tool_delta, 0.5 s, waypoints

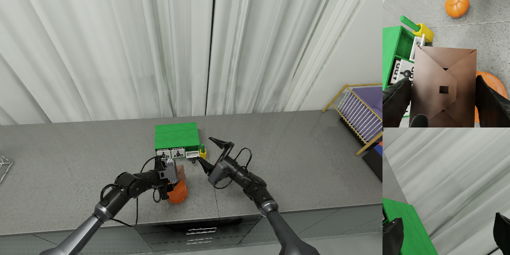R 52 584 413, -76 -11 64, 47 -78 42, 84. L -67 673 356, 52 69 51, 21 48 -85, 57. Camera 854, 0 75 66, 100 0 0

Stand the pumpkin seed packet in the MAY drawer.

R522443485529510509502 L513489493500515527493
